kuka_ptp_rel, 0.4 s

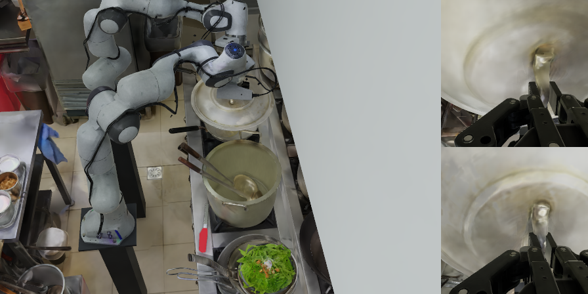R joints 9 4 20 -103 15 117 -58, 526 48 538, 5 32 -95, -98 18 1, 11. L joints -41 1 32 -106 -30 104 97, 535 92 537, -10 -47 -88, 98 -17 -2, 17. Camera 321 -1318 1968, 7 61 -79, 99 -11 0

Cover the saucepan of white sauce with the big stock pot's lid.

R: PTP_REL {A1 0.00, A2 0.00, A3 -0.02, A4 0.00, A5 0.05, A6 0.10, A7 -0.07}
R: GRIP(4.8)
L: PTP_REL {A1 -0.16, A2 -0.01, A3 0.17, A4 0.00, A5 -0.02, A6 -0.02, A7 -0.02}
L: GRIP(0.0)
